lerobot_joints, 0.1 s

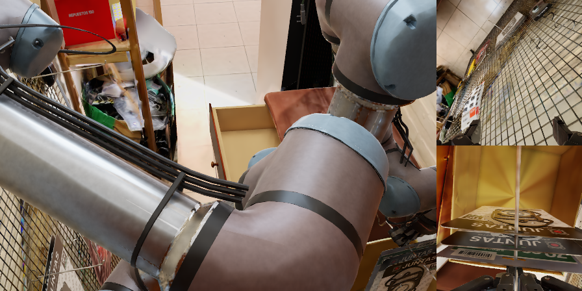R joints -211 -99 -150 -22 100 -94, -228 -428 143, 17 -9 -98, 46 89 0, 5. L joints -75 -55 -111 -76 83 14, 381 147 605, 48 0 -88, 0 100 0, 88. Camera -328 329 1075, 47 -54 -70, -75 -66 0
{"right_j1.pos": -211.4, "right_j2.pos": -99.0, "right_j3.pos": -150.3, "right_j4.pos": -21.8, "right_j5.pos": 100.3, "right_j6.pos": -93.6, "right_grip.pos": 5, "left_j1.pos": -75.2, "left_j2.pos": -55.4, "left_j3.pos": -111.2, "left_j4.pos": -76.2, "left_j5.pos": 83.3, "left_j6.pos": 13.8, "left_grip.pos": 100}

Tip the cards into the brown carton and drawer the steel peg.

{"right_j1.pos": -211.5, "right_j2.pos": -99.3, "right_j3.pos": -150.4, "right_j4.pos": -21.5, "right_j5.pos": 100.5, "right_j6.pos": -93.7, "right_grip.pos": 0, "left_j1.pos": -75.2, "left_j2.pos": -55.4, "left_j3.pos": -111.2, "left_j4.pos": -76.2, "left_j5.pos": 83.3, "left_j6.pos": 13.8, "left_grip.pos": 100}
